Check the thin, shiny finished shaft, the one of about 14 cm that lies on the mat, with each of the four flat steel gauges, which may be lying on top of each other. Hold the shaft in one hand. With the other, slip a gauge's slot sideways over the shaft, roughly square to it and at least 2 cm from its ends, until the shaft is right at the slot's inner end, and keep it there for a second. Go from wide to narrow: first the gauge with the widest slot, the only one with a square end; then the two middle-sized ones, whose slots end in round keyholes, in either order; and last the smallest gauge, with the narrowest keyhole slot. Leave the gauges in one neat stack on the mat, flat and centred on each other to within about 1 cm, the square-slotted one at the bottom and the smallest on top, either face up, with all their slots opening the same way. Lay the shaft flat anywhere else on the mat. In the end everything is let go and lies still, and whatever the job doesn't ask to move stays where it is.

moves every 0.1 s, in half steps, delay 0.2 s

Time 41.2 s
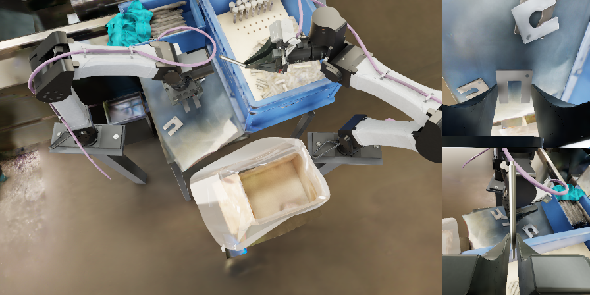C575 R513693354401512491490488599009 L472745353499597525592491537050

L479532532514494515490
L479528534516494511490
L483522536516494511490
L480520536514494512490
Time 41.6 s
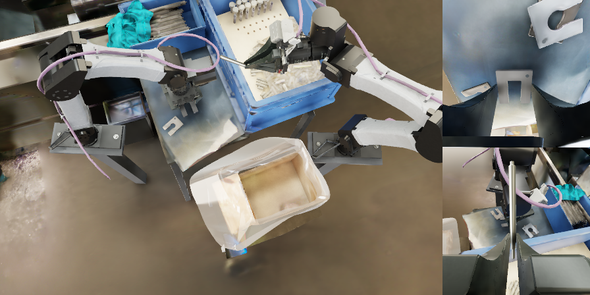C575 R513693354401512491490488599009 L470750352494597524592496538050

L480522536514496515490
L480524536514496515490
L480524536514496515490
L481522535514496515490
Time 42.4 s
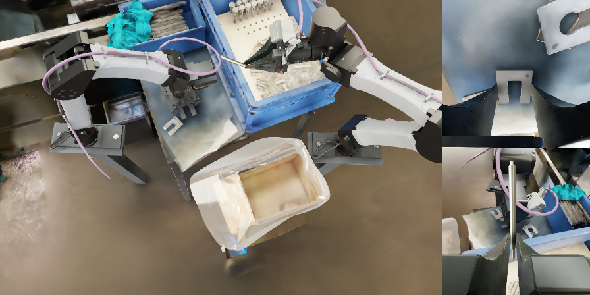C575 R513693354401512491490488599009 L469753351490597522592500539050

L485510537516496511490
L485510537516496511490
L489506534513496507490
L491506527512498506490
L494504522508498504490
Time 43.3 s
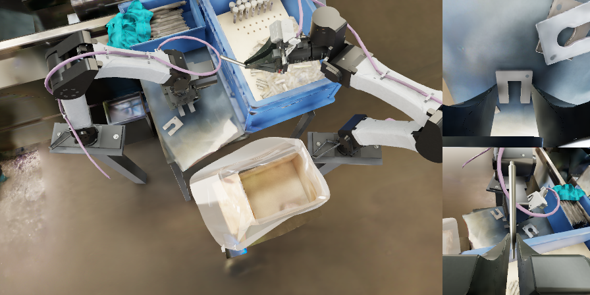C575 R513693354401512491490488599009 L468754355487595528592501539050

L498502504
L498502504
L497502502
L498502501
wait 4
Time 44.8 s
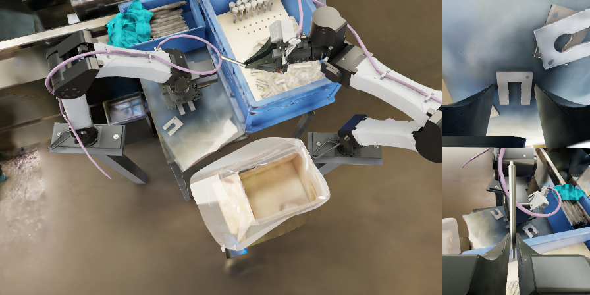C575 R513693354401512491490488599009 L467754356486594530592501540060

hold
hold
hold
hold
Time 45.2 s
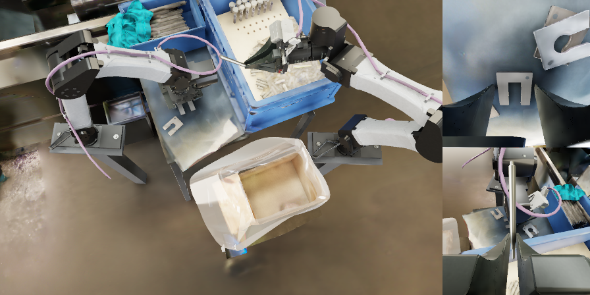C575 R513693354401512491490488599009 L467754356486594530592501540060

hold
hold
hold
hold
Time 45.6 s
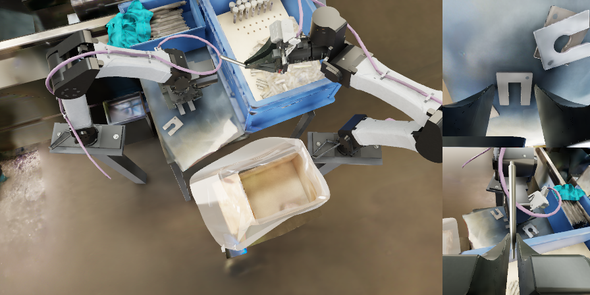C575 R513693354401512491490488599009 L467754356486594530592501540060

hold
hold
hold
hold
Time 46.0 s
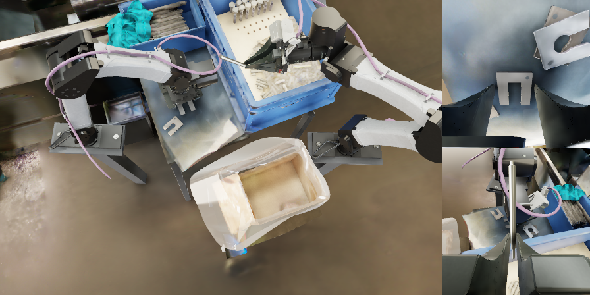C575 R513693354401512491490488599009 L467754356486594530592501540060

hold
L504492499499500496500
L508482501501500492500
L511464501505500486500
L515446503505500481500
L519438505510510480500
L521436507512520483500
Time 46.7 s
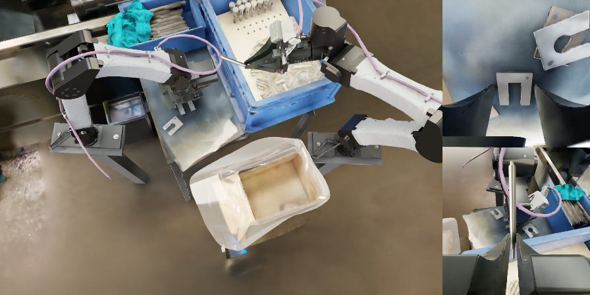C575 R513693354401512491490488599009 L468753356487594530592500540060

L520446510516534488505
L520452512520544490505
L518454516523552490506
L509460518524554494500
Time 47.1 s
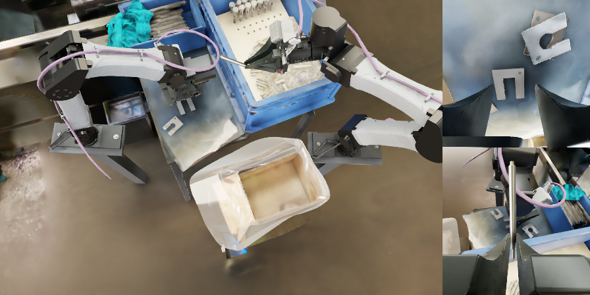C575 R513693354401512491490488599009 L471748359495593536595492531065

L505470519523556500505
L504476518524558502500
L502478519524558502505
L499476521524556502500
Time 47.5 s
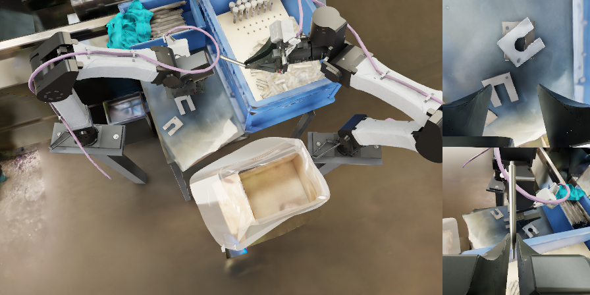C575 R513693354401512491490488599009 L474747362509589545599487506070

L498476524524556502500
L498478524524556502500
L500478523524558502500
L502480519522558503500
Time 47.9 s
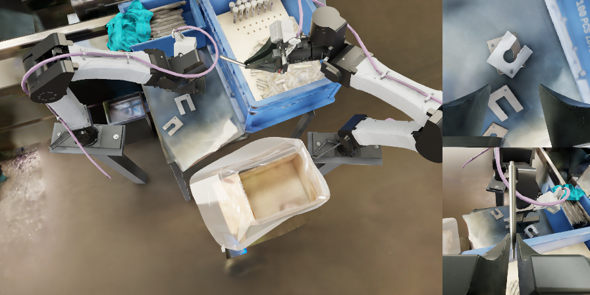C575 R513693354401512491490488599009 L475747367521583552597487481073

L504480515522560503500
L507480512521560501500
L505478504516546501500
L506476501513544500500
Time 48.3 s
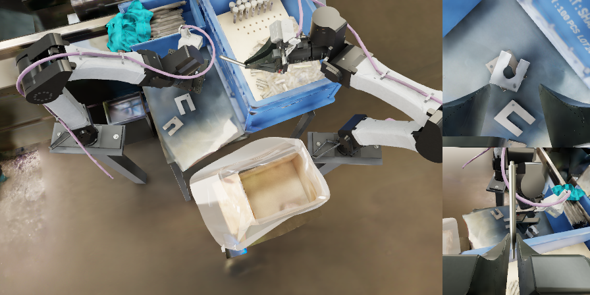C575 R513693354401512491490488599009 L475748372533577554590491457073

L511474501513542497500
L511474504515540496500
L512474503514538495500
L512474503514536495500
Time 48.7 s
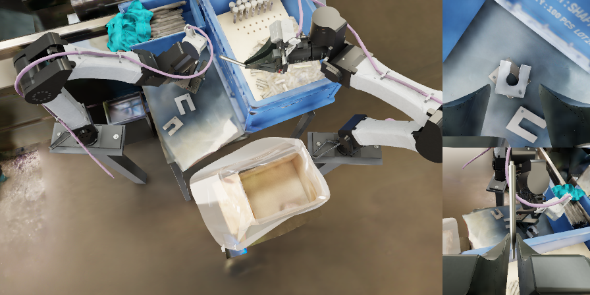C575 R513693354401512491490488599009 L476748375540575552582496443073

L514472505512534493500
L512472499509528495500
L509472493506520495500
L510472490505516494500
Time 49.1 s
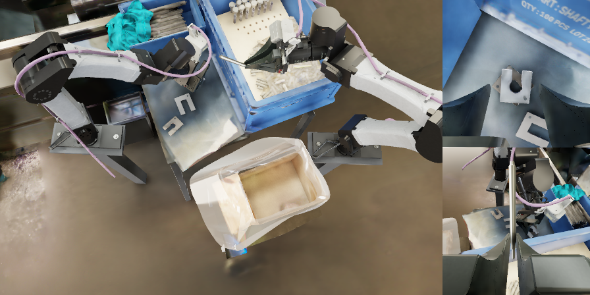C575 R513693354401512491490488599009 L476748377546573551575499433073

L510472490504512492500
L510472490503510490500
L510472490503510490500
L509476493502508493500
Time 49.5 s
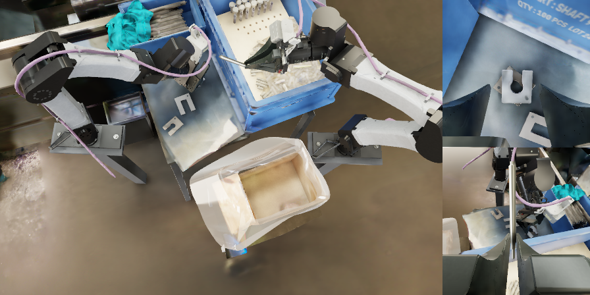C575 R513693354401512491490488599009 L476748377548573549572500431073

L506484495502504496500
L504494495
L502498496
hold
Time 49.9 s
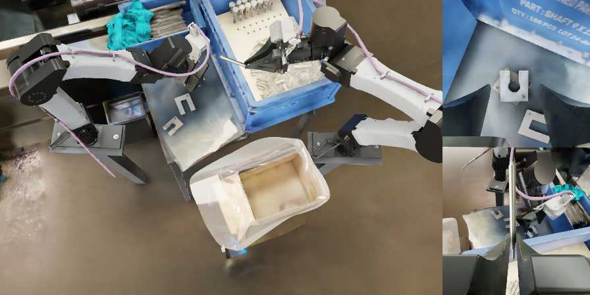C575 R513693354401512491490488599009 L477745376551571549570498429073

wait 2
L500512497498500501500
L502522496496502505500
L502522496496502505500
L499528496496500508500
L499534496495500509500
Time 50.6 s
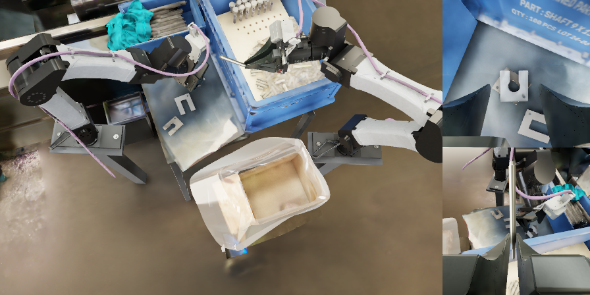C575 R513693354401512491490488599009 L477745376551571549570498429073

L498536497495500509500
L498530497496500508500
L498528497496500508500
L498530497496500508500
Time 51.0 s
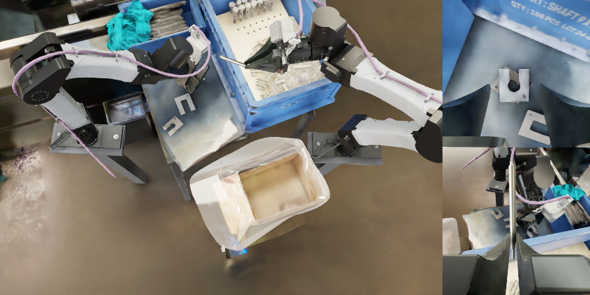C575 R513693354401512491490488599009 L476748376549573548570499429073

L498530497496500508500
L498526497496500508500
L498526497498500507500
L499522498496500505500
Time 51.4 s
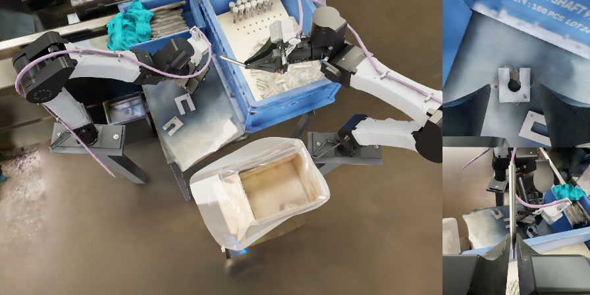C575 R513693354401512491490488599009 L476750376548574547570500429073

L499522498496500505500
L500518497
L500518497
L500518497
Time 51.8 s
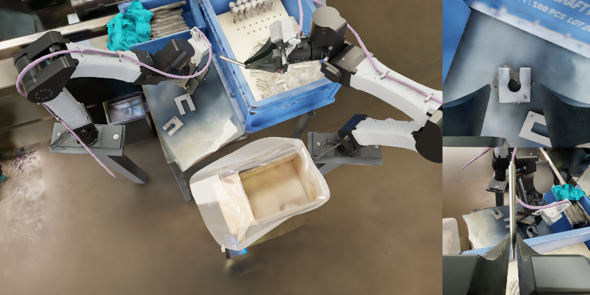C575 R513693354401512491490488599009 L476750376548574547570500429073

L499518498
L502512499
L503504500
hold
hold
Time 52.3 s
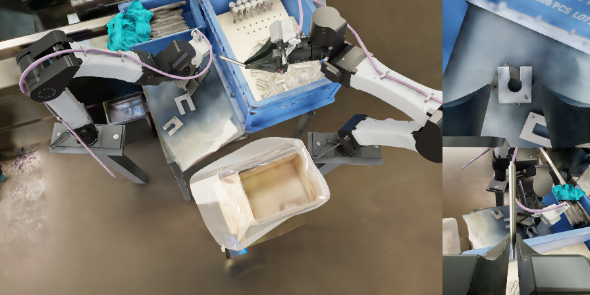C575 R513693354401512491490488599009 L476752375546576546570500429073

hold
hold
hold
hold
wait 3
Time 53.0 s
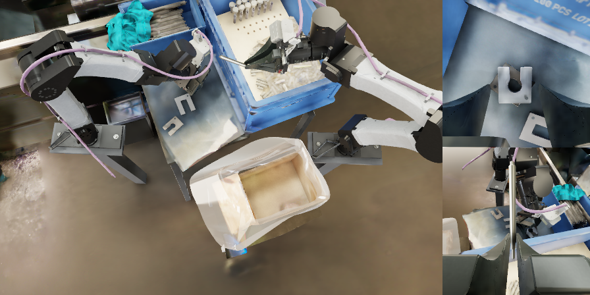C575 R513693354401512491490488599009 L476752376546576546570500429073

L499502498500500500460
L499502498500500500460
L498502497498500501460
L496502498498500501460
L497502500500500500460
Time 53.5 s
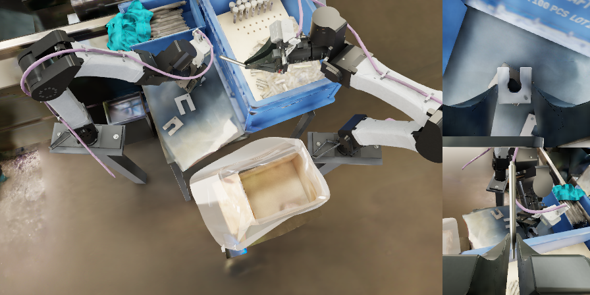C575 R513693354401512491490488599009 L476752376547575546570500428049

L497502500500500500460
L496502501
L496502501
L497502500
L496502498
L496502498
L496502498
L496502498
L496502498
L496502498
L496502498
L496502498
L496502498
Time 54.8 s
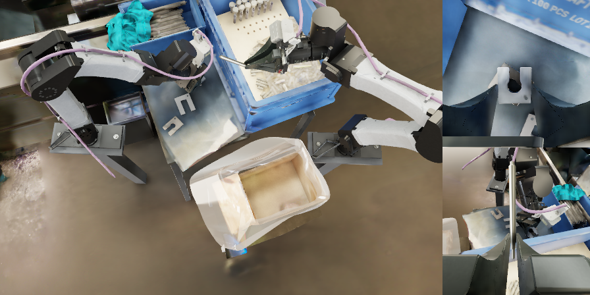C575 R513693354401512491490488599009 L476752376547575546570500428050

L496502498
L500492500
L501484502503500498490
L505464504504500492490
L509448505507500487490
L518430506512510486490
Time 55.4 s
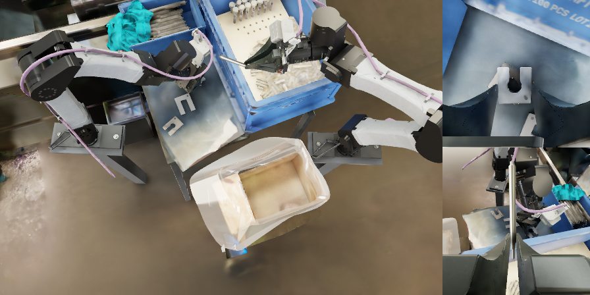C575 R513693354401512491490488599009 L476752375547575546570500428050

L525414509516518485490
L525408506522532486490
L526406505526544488490
L525406503529550488490
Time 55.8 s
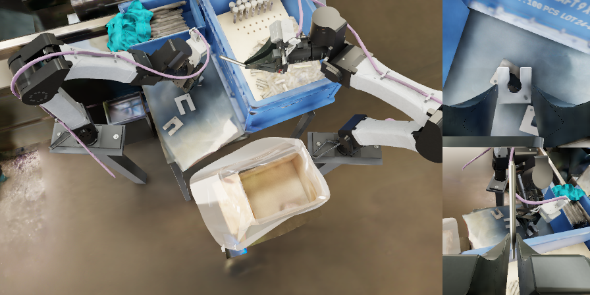C575 R513693354401512491490488599009 L476746374552573545565500424050

L521410504530554489490
L520410502530554489490
L520410500531556491490
L524408499531556488490
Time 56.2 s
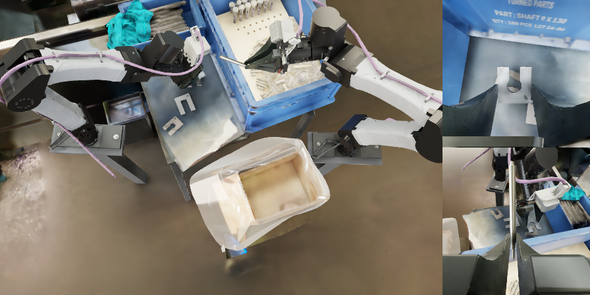C575 R513693354401512491490488599009 L477737373564567538545507411050

L530400502535558486490
L534392504535558483490
L539382505535558480490
L545372506537558476490
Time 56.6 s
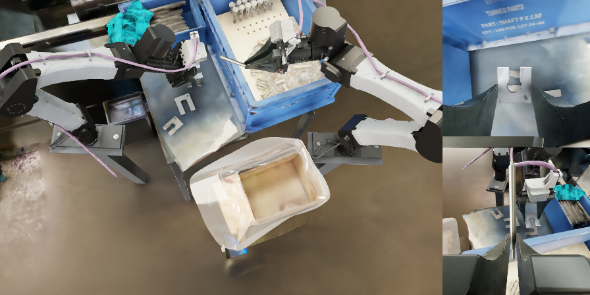C575 R513693354401512491490488599009 L476732371572565525520515403050

L545370506537560476490
L544372504537560476490
L544372504537560476490
L545374503539560475490
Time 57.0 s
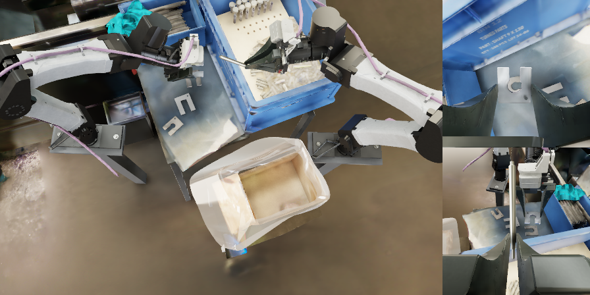C575 R513693354401512491490488599009 L479723370579561510494524403050

L545378503537560476490
L544386501537560476490
L544390501536560477490
L546390500537560476490
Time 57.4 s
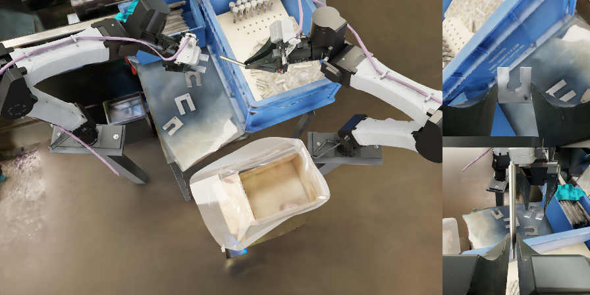C575 R513693354401512491490488599009 L482713368582558494470534411050

L547390502539560475490
L547390502538560473490
L545392503538558473490
L547392502538558471490
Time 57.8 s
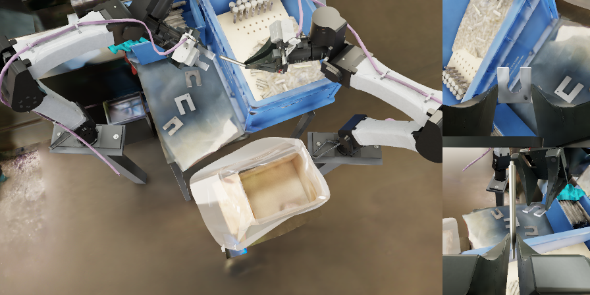C575 R513693354401512491490488599009 L486705367578558477447542426050

L547394502538558471490
L548394500537560469490
L548396500538560468490
L549398498535554467490
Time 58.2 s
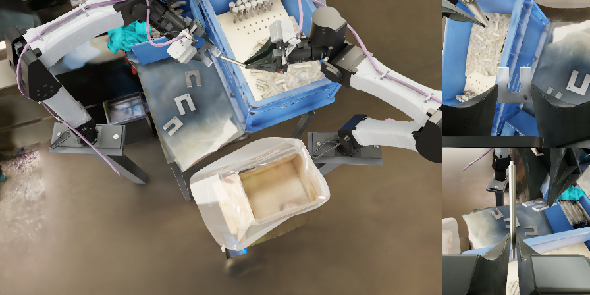C575 R513693354401512491490488599009 L490696365571559462431549447050

L548402493533548467490
L541420488527534469490
L535438483519522472490
L524452479511512479490
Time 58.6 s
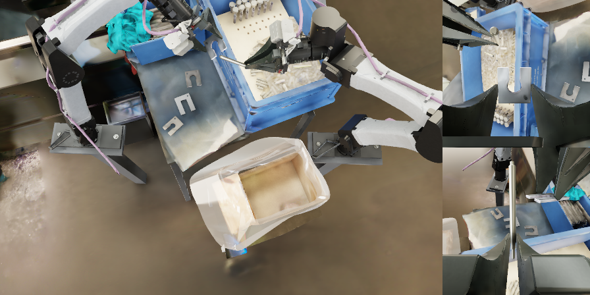C575 R513693354401512491490488599009 L495688366565560453425558469050

L519454485508508481490
L514456489508506484490
L508458491506504485490
L509458493506504485490
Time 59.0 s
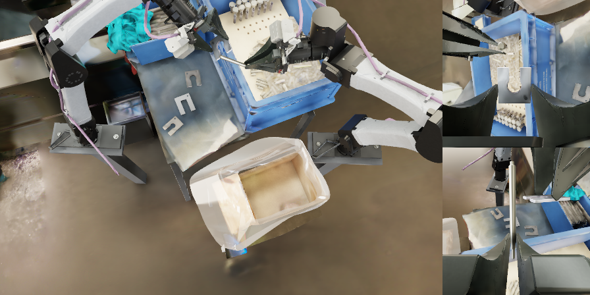C575 R513693354401512491490488599009 L497687364565559452425561473050

L508458494506504485490
L505460494505504486490
L505460494505504486490
L504464495506504488490
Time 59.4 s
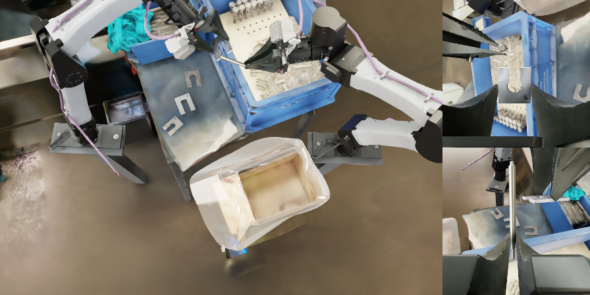C575 R513693354401512491490488599009 L497686363565559452425561474050

L502472496504502489490
L500480497502502493490
L498490497
hold
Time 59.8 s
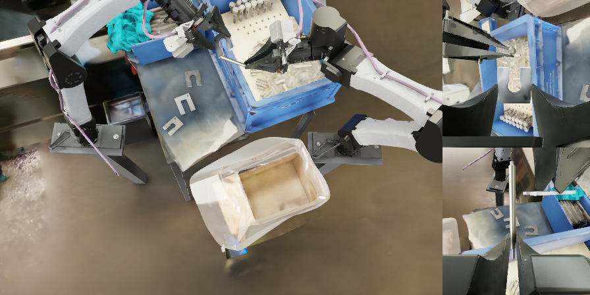C575 R513693354401512491490488599009 L498682363568556453429566476050

L497504500
L497504500
L498504501
hold
